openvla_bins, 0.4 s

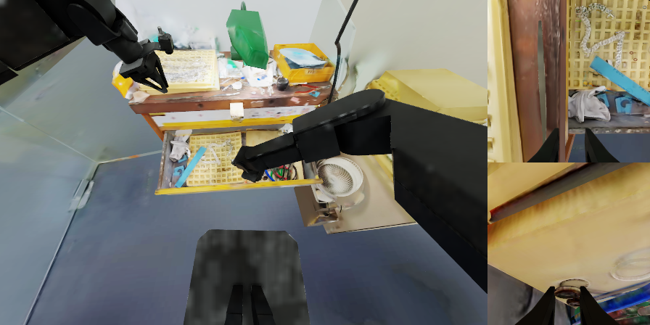R 72 63 604, 40 47 78, 44 -85 28, 17. L -239 -226 406, 25 33 91, 8 93 -36, 19. Base. Camera 567, 0 -52 -85

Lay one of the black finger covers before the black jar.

129 114 108 127 132 127 32 128 128 128 128 128 128 52 128 128 128
